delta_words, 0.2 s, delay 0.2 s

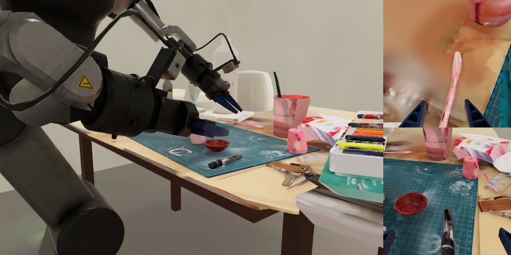R 18 133 592, 66 31 68, 72 0 -69, 101. L 144 174 1049, 70 62 -36, -46 1 -89, 37. Camera 222, 0 22 98, 100 0 0

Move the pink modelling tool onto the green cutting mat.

R right 0 tipaway 0 open 1 L right 16 down 34 near 11 tipaway 0 close 1
